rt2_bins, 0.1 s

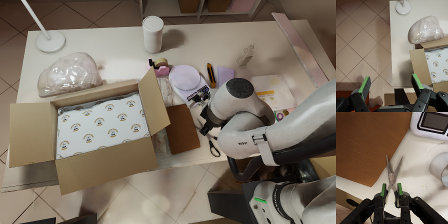R 317 -278 58, -1 -2 -100, 63 -78 1, 30. L 352 542 412, 49 1 -87, 1 -100 0, 91. Camera 109 -14 809, 37 -13 -92, -16 -98 8

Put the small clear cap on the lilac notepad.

0 128 128 125 128 128 128 169 128 128 128 128 128 128 0
